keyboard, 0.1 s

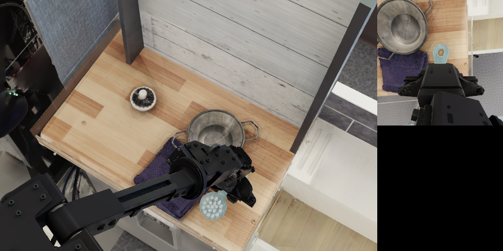R 58 794 247, 9 99 11, 80 -1 -60, 20. Camera 849, 0 91 41, 100 0 0

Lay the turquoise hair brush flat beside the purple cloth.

> d4 f7 s3 x11
